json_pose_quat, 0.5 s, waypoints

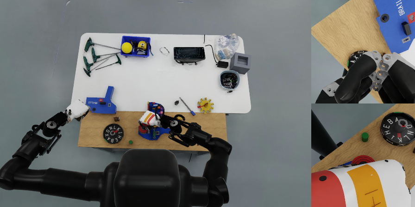R 296 52 101, -48 42 -77, 66 75 0, 18, tips -40 130 183, -44 172 202, -46 125 145, -65 132 133, -87 137 128. L 339 372 186, -10 -18 -98, 87 -50 0, 0, tips 37 119 195, 39 156 206, 41 119 149, 61 124 139, 84 127 136. Camera 79 -25 1306, 29 1 -96, 4 -100 0
{"right": {"position": [0.296, 0.052, 0.101], "rotation": [0.315, -0.330, -0.882, -0.120], "gripper": 0.018, "thumb": [-0.040, 0.130, 0.183], "index": [-0.044, 0.172, 0.202], "middle": [-0.046, 0.125, 0.145], "ring": [-0.065, 0.132, 0.133], "little": [-0.087, 0.137, 0.128]}, "left": {"position": [0.339, 0.372, 0.186], "rotation": [0.054, 0.860, 0.499, -0.090], "gripper": 0.000, "thumb": [0.037, 0.119, 0.195], "index": [0.039, 0.156, 0.206], "middle": [0.041, 0.119, 0.149], "ring": [0.061, 0.124, 0.139], "little": [0.084, 0.127, 0.136]}}

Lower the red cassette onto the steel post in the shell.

{"right": {"position": [0.295, 0.052, 0.090], "rotation": [0.315, -0.329, -0.881, -0.125], "gripper": 0.000, "index": [-0.044, 0.171, 0.202]}, "left": {"rotation": [0.058, 0.860, 0.500, -0.091], "thumb": [0.037, 0.118, 0.195]}}
